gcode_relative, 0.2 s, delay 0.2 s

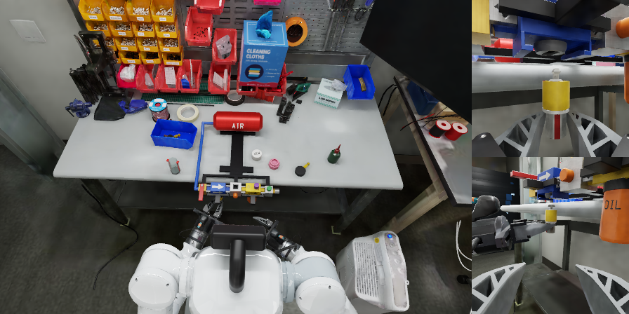R 297 -53 -76, 56 83 0, 83 -56 0, 45. L 393 89 -61, 90 -40 17, -41 -91 -1, 18. Camera -143 2 1061, 56 2 -83, 5 -100 1

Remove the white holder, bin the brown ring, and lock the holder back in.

T1 G91 G1 X0.5 Y-0.8 Z0.0 A-0.1 B0.1 C-0.2 S46.0
T2 G91 G1 X0.7 Y-0.2 Z3.9 A-0.1 B0.2 C8.3 S0.0
